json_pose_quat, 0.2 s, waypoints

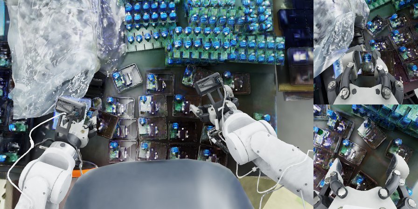R 364 -184 111, 61 23 -76, 37 -93 1, 110. L 342 170 135, 75 -31 -59, -38 -92 0, 24. Camera 189 -17 1010, 18 -1 -98, -7 -100 0
{"right": {"position": [0.364, -0.184, 0.111], "rotation": [0.061, -0.921, -0.177, -0.341], "gripper": 0.110}, "left": {"position": [0.342, 0.170, 0.135], "rotation": [0.087, 0.875, -0.173, 0.443], "gripper": 0.024}}

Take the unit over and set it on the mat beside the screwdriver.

{"right": {"position": [0.370, -0.209, 0.103], "rotation": [0.044, -0.927, -0.132, -0.347], "gripper": 0.111}, "left": {"position": [0.327, 0.205, 0.129], "rotation": [0.070, 0.883, -0.139, 0.443], "gripper": 0.000}}
